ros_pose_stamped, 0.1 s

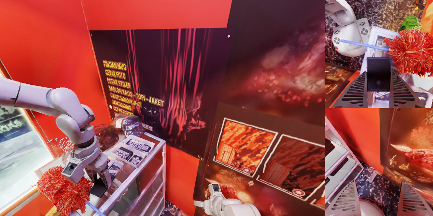R 439 -226 -213, 48 1 -88, -1 -100 -2, 119. L 391 292 77, 1 0 -100, 30 95 0, 61. Base. Camera 58 25 644, 87 0 -50, 0 -100 0
right_pose: {position: {x: 0.4388, y: -0.2256, z: -0.2131}, orientation: {x: -0.969, y: 0.009, z: -0.247, w: 0.009}}
right_gripper: {position: 0.1190}
left_pose: {position: {x: 0.3909, y: 0.2920, z: 0.0772}, orientation: {x: 0.151, y: 0.989, z: 0.001, w: 0.004}}
left_gripper: {position: 0.0608}
base: {forward: 0.0000, left: 0.0000, turn_left: 0.000}

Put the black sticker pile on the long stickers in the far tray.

right_pose: {position: {x: 0.4388, y: -0.2256, z: -0.2132}, orientation: {x: -0.969, y: 0.009, z: -0.247, w: 0.009}}
right_gripper: {position: 0.1189}
left_pose: {position: {x: 0.4033, y: 0.2845, z: 0.0857}, orientation: {x: 0.112, y: 0.994, z: -0.007, w: 0.004}}
left_gripper: {position: 0.0574}
base: {forward: 0.0000, left: 0.0000, turn_left: 0.001}
